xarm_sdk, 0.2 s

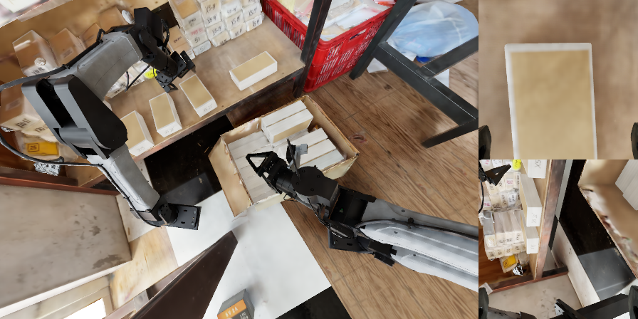R 175 13 122, 48 79 -38, -17 -34 -92, 98. L 515 326 115, 41 -1 -91, 57 -78 26, 98. Camera 54 -10 567, 29 17 -94, 10 -98 -15
right.set_servo_cartesian([175.2, 13.0, 122.2, -112.5, -1.7, -30.7])
right.set_gripper_position(845)
left.set_servo_cartesian([515.3, 325.9, 115.2, 163.9, -18.6, 41.3])
left.set_gripper_position(846)

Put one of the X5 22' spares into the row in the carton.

right.set_servo_cartesian([173.8, 15.6, 138.5, -107.6, 0.0, -32.3])
right.set_gripper_position(849)
left.set_servo_cartesian([506.3, 323.1, 105.6, 162.3, -14.7, 42.9])
left.set_gripper_position(850)
